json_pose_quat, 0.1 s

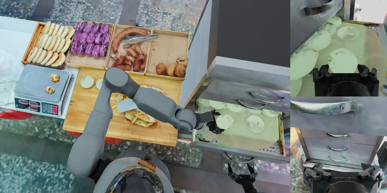R 305 -459 165, 75 31 -58, 39 -92 1, 102. L 450 -281 284, 42 -70 -57, -86 -52 0, 78. Camera 95 13 1254, 31 14 -94, 42 -91 0
{"right": {"position": [0.305, -0.459, 0.165], "rotation": [0.087, -0.870, -0.181, -0.451], "gripper": 0.102}, "left": {"position": [0.450, -0.281, 0.284], "rotation": [0.228, 0.773, -0.436, 0.401], "gripper": 0.078}}

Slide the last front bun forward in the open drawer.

{"left": {"position": [0.449, -0.282, 0.286], "gripper": 0.076}}
